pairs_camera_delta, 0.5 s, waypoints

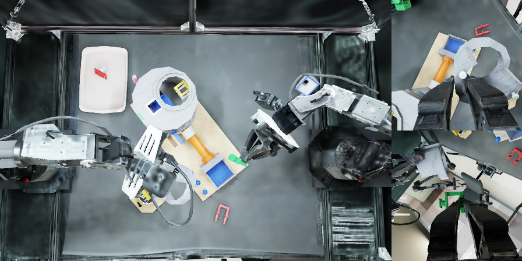R 112 65 592, -70 61 37, 67 39 63, 4. L -54 85 612, 60 25 76, -41 91 2, 10. Camera 846, 2 -10 -99

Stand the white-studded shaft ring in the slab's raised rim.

R: position x=-28 y=-17 z=-9 rotation rx=-43.6 ry=+13.5 rz=+9.4 grip=-4 | L: position x=+31 y=-127 z=-78 rotation rx=-0.7 ry=+14.7 rz=-18.4 grip=-10
